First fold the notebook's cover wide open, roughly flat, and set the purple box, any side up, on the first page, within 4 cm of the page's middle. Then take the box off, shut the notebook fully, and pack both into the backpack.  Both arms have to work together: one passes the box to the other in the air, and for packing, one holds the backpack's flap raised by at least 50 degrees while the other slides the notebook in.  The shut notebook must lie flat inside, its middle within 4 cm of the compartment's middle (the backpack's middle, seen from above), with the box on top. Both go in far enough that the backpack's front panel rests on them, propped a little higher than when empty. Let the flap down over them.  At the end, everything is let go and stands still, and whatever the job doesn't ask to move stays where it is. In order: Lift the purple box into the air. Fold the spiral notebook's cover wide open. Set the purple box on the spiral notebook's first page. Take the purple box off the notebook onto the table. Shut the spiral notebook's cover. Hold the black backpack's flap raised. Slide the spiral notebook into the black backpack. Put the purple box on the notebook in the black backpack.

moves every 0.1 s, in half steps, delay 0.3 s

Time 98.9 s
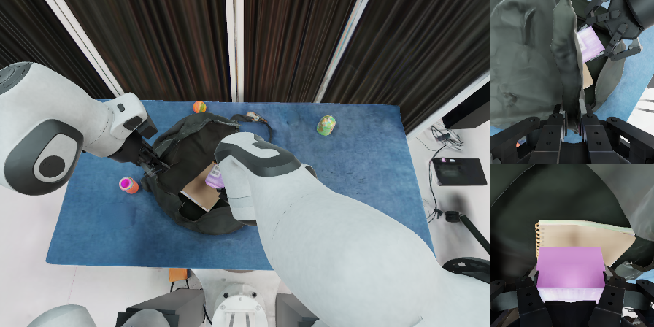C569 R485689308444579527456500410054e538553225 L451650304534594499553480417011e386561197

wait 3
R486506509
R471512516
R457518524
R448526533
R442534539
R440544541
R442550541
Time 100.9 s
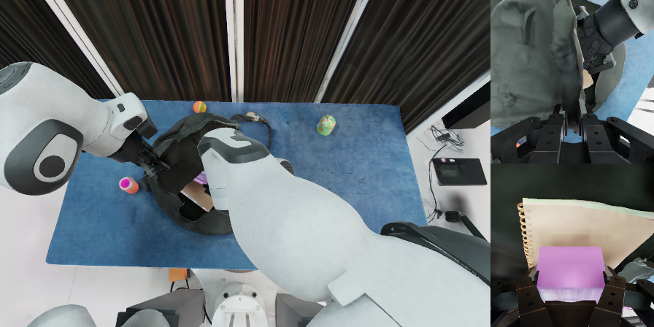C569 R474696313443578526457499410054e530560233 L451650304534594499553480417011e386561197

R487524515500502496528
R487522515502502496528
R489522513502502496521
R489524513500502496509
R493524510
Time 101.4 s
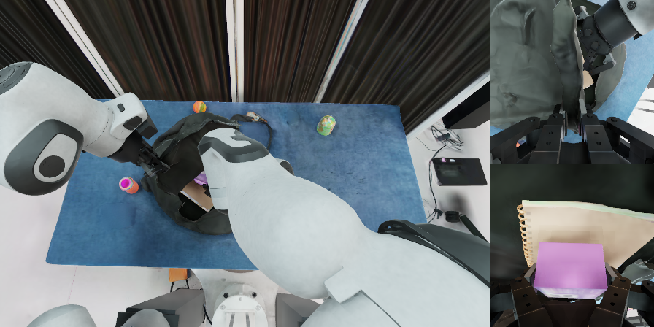C569 R474696314443578527456499410068e529560233 L451650304534594499553480417011e386561197

R496520508
R500512508
R502502504
R502496502
R502492500
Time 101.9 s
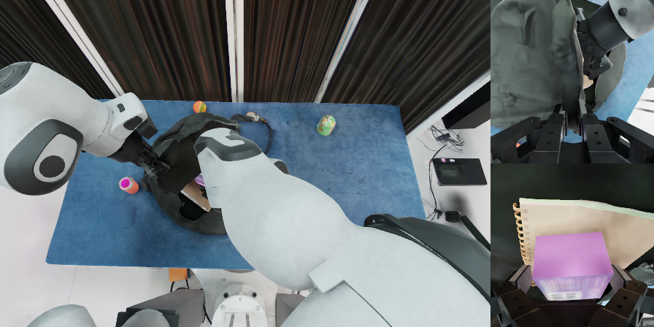C569 R472699315444579527457500410082e527562235 L451650304534594499553480417011e386561197

R502492498
R502492496
R500492496
R500492494
R500492494
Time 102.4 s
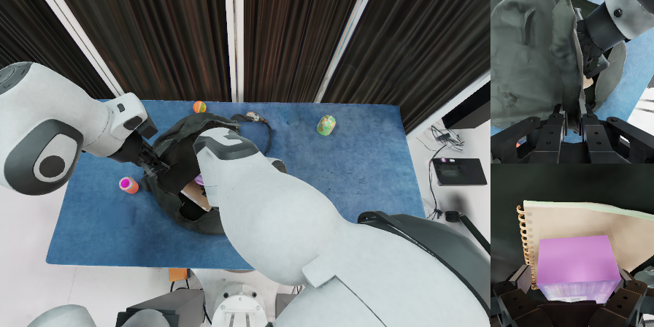C569 R473700316445579527456500410082e526563235 L451650304534594499553480417011e386561197

R504488494
R508486492
R523470485
R537454476
R548440469
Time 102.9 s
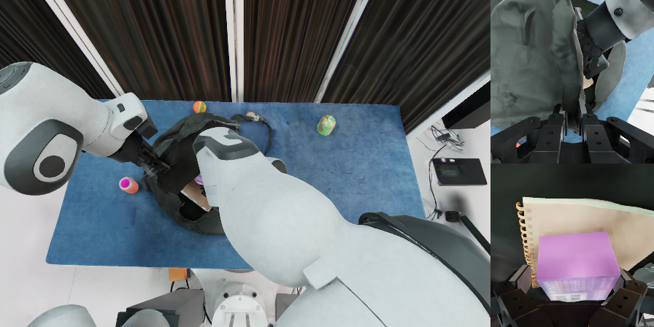C569 R472699316445579528455500411082e527562235 L451650304534594499553480417011e386561197

R556432463
R568428462496494492500
R578428464493494484500
R574438468491494484500
R576440468489496481500
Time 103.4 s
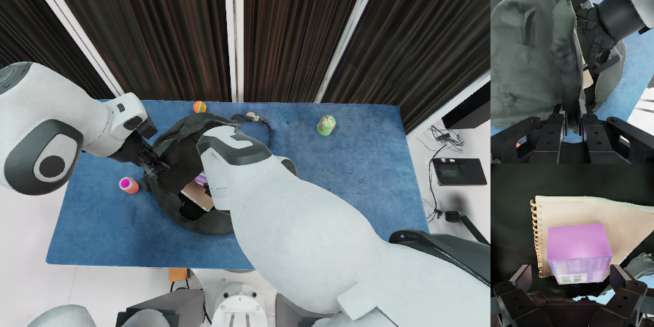C569 R477691314445579529454500411082e532558230 L451650304534594499553480417011e386561197

R580444467489496479500
R584446469487496477500
R589446473487496477500
R593448475487496477500
R591452477487496479500
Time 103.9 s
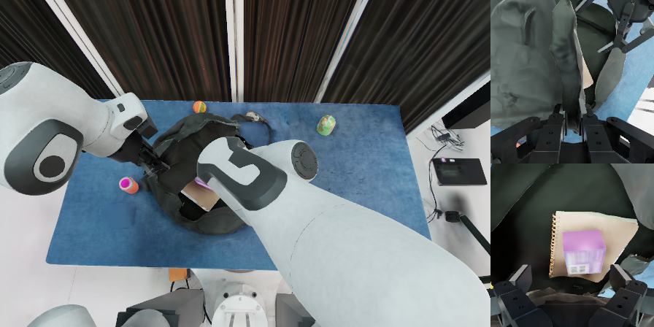C569 R489679312455586524454500411082e543550219 L451650304534594499553480417011e386561197

R596462491489496483500
R596472503489496485500
R597480515491496484500
R599484522489496485500 L510502491508498506490
R596484531491496484500 L517504481515496513490
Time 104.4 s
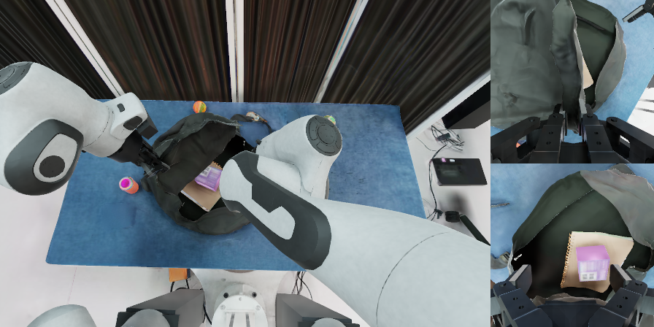C569 R504668312465592519454501411082e554547210 L451650304534594499553480417011e386561197

R594482537491496484500 L523508473521494519490
R594482539491496484500 L524512465525492525490
R594482541489496483500 L522516461525490525490
R594486541489496483500 L518518461523490523490
R572496530491496484500 L520522457527490524490
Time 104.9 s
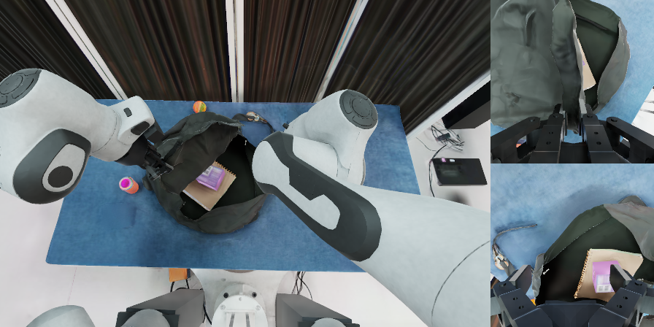C569 R520664317471594516454501411082e558546208 L454650303530595505553488416011e388560195

R547508519493496488500 L521524455530488528490
R527518509493494488500 L516520459525490523540
R518522501493494488500 L508516465519492517540
R516522501493494490500 L497510478511494511540
R516520501493494490500 L489504487506494508539
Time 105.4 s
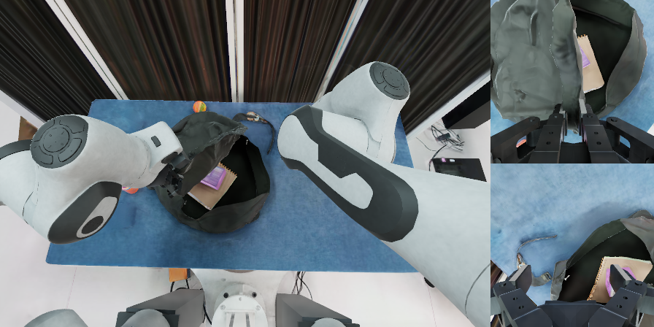C569 R531659323474595514453501412082e559546209 L460653298515596521557509418011e393557188

R514516503494496492500 L491510488515494513535
R510510503496498494500 L499518486523494521524
R506504504 L509528479532494528512
L517540473536494534500
L519550473538494538500
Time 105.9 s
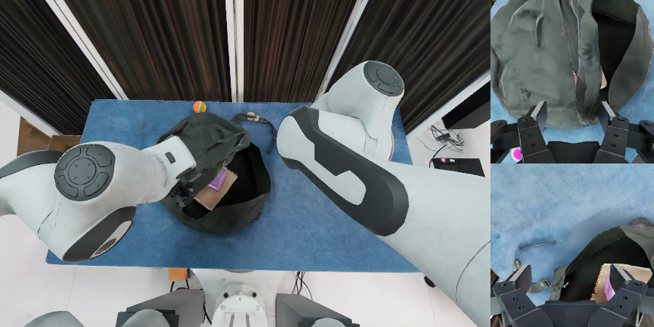C569 R533661323477597511456500410082e558547211 L462654296510595528557518420061e397556184

R498496496 L519554477538494538500
R498496496 L521560475534498538500
R500496496 L523562475530502538500
R500496496 L525566477528506538500
R500496496 L525568479526508541500
